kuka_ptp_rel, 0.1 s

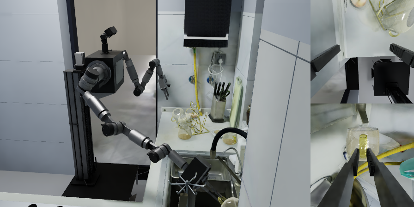R joints 147 -55 -81 -18 19 16 -119, 680 -811 153, 75 -51 -42, 52 6 85, 13. L joints -109 -85 107 -133 -9 132 -22, 396 391 183, 30 -2 -95, -2 -100 2, 92. Camera 514 -1778 916, -10 93 -34, 99 10 0

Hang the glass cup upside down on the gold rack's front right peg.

R: PTP_REL {A1 2.35, A2 -0.09, A3 -1.42, A4 4.47, A5 3.54, A6 -2.47, A7 -3.68}
R: GRIP(0.0)
